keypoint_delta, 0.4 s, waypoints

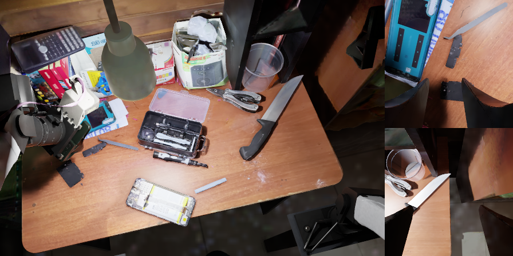R 341 462 383, -17 57 81, 98 1 19, 87. L -278 672 274, 31 85 42, 72 8 -69, 42. Camera 762, 0 91 41, 100 0 0

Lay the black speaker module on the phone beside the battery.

L512533526501504469526507478
